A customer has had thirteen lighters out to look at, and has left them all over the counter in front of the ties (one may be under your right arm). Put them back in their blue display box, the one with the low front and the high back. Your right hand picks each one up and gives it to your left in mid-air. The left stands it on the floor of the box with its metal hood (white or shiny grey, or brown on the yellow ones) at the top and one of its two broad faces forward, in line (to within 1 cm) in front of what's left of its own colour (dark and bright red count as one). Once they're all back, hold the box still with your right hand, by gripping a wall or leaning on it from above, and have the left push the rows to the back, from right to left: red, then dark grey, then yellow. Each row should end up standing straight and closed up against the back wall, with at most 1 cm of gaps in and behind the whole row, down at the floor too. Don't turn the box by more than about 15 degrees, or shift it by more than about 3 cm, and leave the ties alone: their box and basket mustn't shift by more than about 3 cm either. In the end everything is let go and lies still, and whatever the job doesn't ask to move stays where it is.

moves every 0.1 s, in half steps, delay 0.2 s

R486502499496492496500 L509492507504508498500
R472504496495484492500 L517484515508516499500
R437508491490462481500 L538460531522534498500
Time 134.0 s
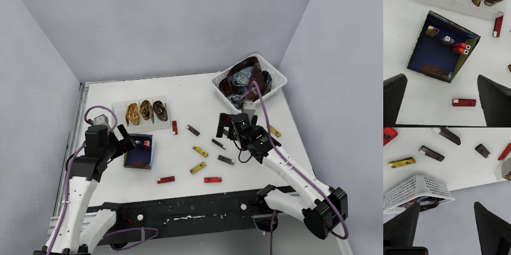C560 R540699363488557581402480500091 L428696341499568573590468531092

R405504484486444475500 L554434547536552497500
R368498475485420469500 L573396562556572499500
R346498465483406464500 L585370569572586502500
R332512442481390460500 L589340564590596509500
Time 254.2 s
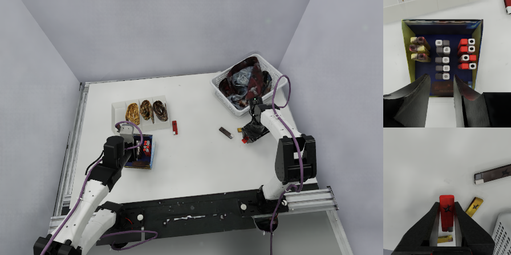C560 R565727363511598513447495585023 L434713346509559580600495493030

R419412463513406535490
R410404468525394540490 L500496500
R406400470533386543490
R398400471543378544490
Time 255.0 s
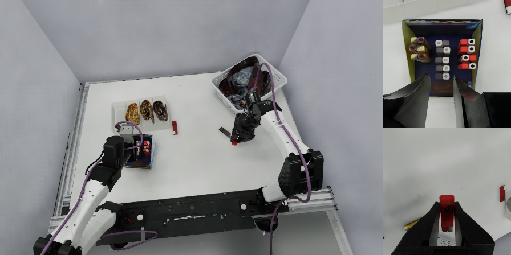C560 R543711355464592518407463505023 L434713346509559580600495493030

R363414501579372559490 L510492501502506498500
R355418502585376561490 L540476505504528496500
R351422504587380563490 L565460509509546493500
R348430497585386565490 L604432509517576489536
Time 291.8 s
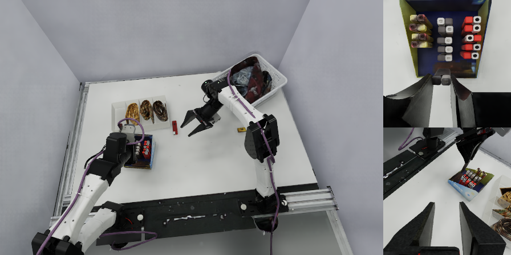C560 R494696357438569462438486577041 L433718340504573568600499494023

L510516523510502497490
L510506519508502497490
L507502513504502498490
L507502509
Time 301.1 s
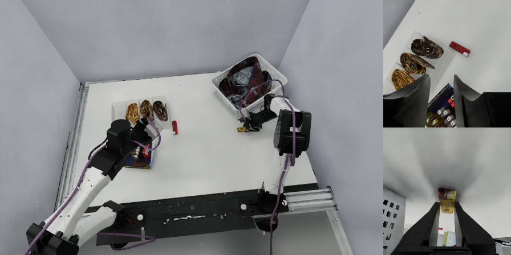C560 R564741383433574500511510401023 L460684356555539574564537433030

R456370476474534494490
R433386456459550491490
R424404447447564488490
R414414443437580485490
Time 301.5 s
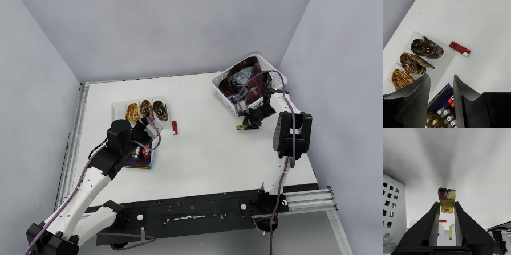C560 R558728380433574498499497400023 L460684356555539574564537433030

R409416440431592482490
R397412439427606482490
R389412439425616480490
R378412446423624482490
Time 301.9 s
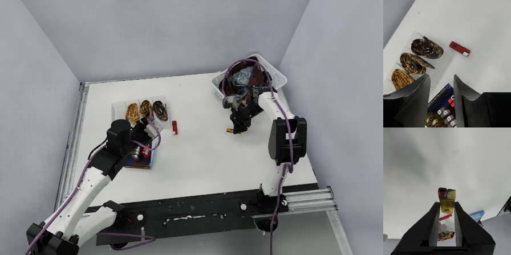C560 R543721371438578494465465413024 L460684356555539574564537433030

R368414451423630482490
R357416464423636484490 L500500500500498500536
R346414475425642484490 L500500500500498500536
R341412487429642486490 L502502500500500500526
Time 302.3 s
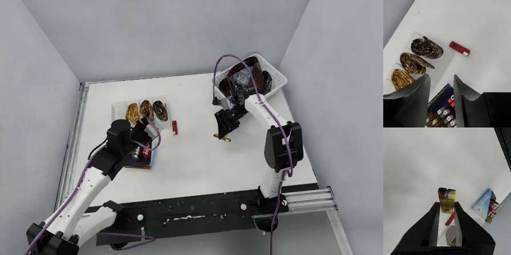C560 R527715360444582491428445458024 L460684356555539574564537433040

R334408498433644488490 L504500498
R337408510438638493490 L532500483500510500500
R342412517442634495490 L559500469500520500500
R362420523450620500490 L587500449500532500500
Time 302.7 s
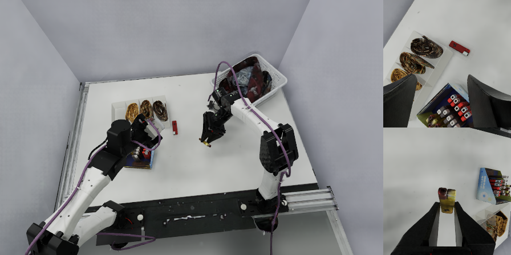C560 R508710354448585490415451517024 L460685355555539574564537433066

R379430528458606500490 L598502438498536500500
R413444533470582503490 L584512457498530500500
R439454537482562504490 L568520480498522500500
R465462537496540504490 L545530512498510500500
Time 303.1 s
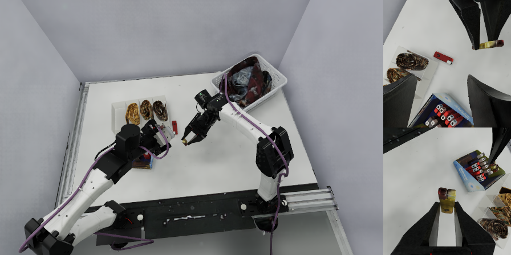C560 R491704351448585492433466565024 L475685347568539562550537422066

R477464534504526504490 L536536527
R481464533512514505490 L526524522
R484464527513508507490 L521510516
R484464527515506507490 L513496507
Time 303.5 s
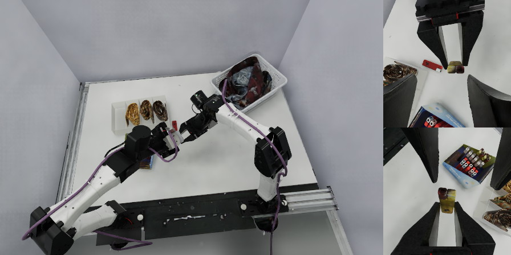C560 R488704353449585492443473578024 L480691349569542559547536420066

R486466525515504507490 L510492503
R486468521516502505490 L508498501
R491476513512500505490 L506500500
R496486506506500502490 L506502499
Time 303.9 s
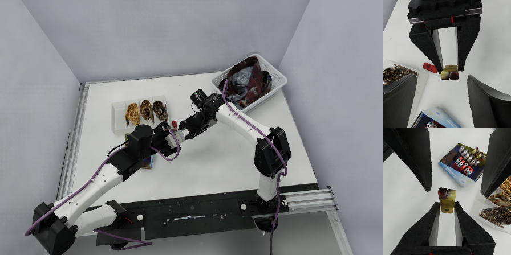C560 R487702355447585497446469578024 L481690350569540560547537420066

R500494500 L506502499
R502496498 L506504499
R502496498 L504502498
R502494498
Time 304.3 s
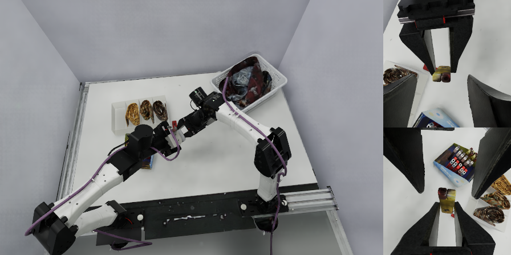C560 R486701356446584499446467577023 L481690350570540560547537420066

R502496498
R502496498
R502496498
R502496498
R502496498
R502496498
R502496498
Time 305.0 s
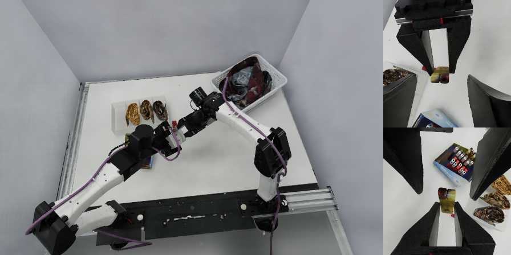C560 R486700356446584499446466577023 L482691350570540559547537420066

R502496498
hold
hold
hold
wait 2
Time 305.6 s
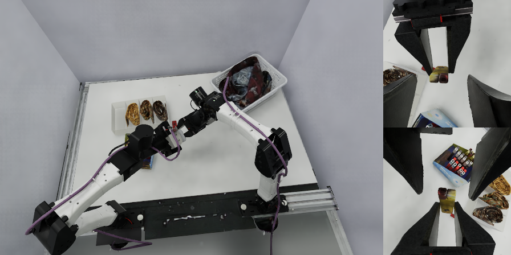C560 R486700356446584500446466577023 L482691350570540559547537420066

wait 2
L500500500502500500460
L500500500502500500460
L500500500502500500460
L498500500500500500485
L500500500500500500489
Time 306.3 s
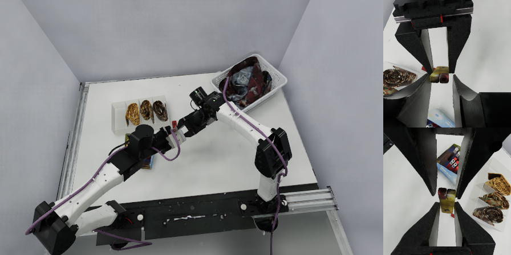C560 R486700356447584499446467577023 L482691350570540559547537420024

L500500500500500500490
L500500500500500500491
L500500500500500500491
R498500502502500500518
R498500502502500500518
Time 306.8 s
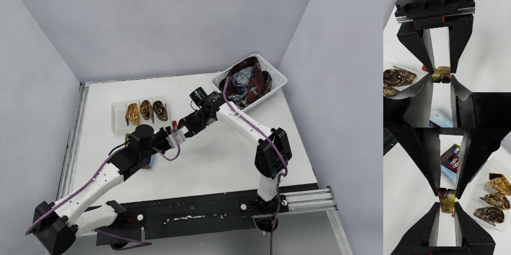C560 R486700356447585499446467577023 L482691350570540559547537420023

R498500502502500500516
hold
hold
hold
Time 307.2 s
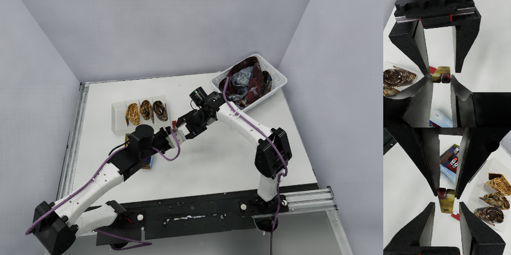C560 R486700356446584499446466577040 L482691350570540559547537420023

hold
R508492501
R514482501
R524466500 L494500501500498500490
R534450499 L490502503498494500490
R532452499 L452504516488478499490
R528464498 L417508527478464498490
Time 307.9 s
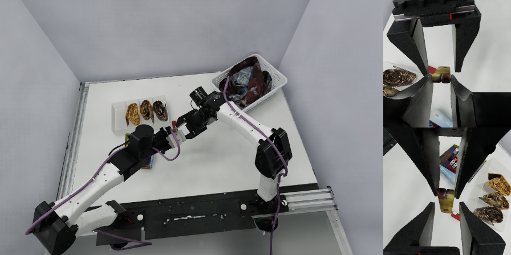C560 R487697356446584500446466577040 L482691350570540559547537420023

R511502507513490493500 L365512533464440497490
R498532522525480488500 L327510534456422496490
R486564553550468476500 L306504514451410490490
R473590584571460468500 L298498495449402488490
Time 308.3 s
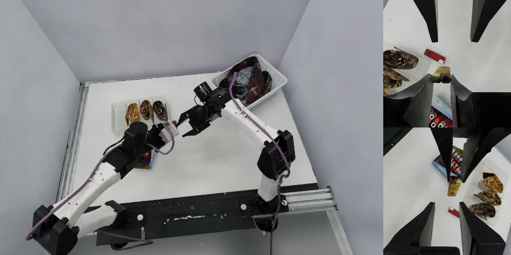C560 R490693357446584503445462574040 L467694354557548567564526427023

R459614609590450457491 L306506468449400484490
R453626625600444450491 L320514447449402484490
R457614633605444445494 L356530442455416484490
R460598641609446443500 L384538442461428485490
